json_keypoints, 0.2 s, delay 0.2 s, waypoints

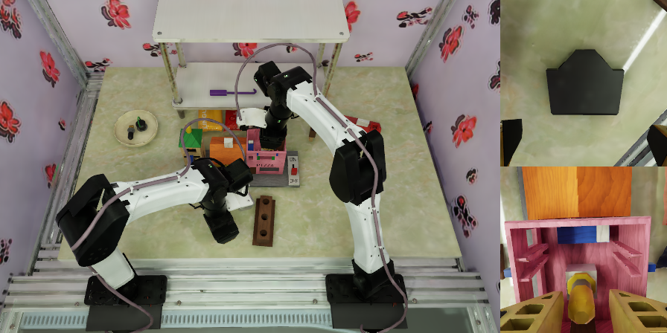R 381 -57 137, 3 22 -98, 100 -3 2, 30. L 171 76 63, 0 0 -100, -89 -45 0, 89. Camera -166 -4 952, 49 -1 -87, -1 -100 0
{"right": {"points": [377.8, -83.0, 253.9, 355.8, -56.0, 136.4, 405.7, -57.2, 137.4]}, "left": {"points": [170.7, 76.2, 182.5, 122.2, 51.1, 62.5, 219.8, 100.4, 62.6]}}

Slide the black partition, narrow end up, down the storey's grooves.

{"right": {"points": [377.6, -84.1, 284.4, 353.4, -58.0, 167.1, 403.5, -59.7, 167.1]}, "left": {"points": [169.7, 79.1, 149.1, 120.3, 54.2, 29.4, 218.2, 102.9, 28.8]}}
